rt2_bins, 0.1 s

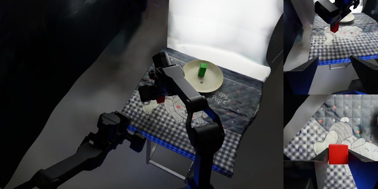R 428 -254 98, 35 -1 -94, -2 -100 0, 28. L 313 -99 118, 54 -64 -55, -76 -65 1, 71. Camera -123 -13 959, 55 -16 -82, -28 -96 0

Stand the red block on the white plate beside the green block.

0 131 118 138 128 128 118 205 128 128 128 128 128 128 42
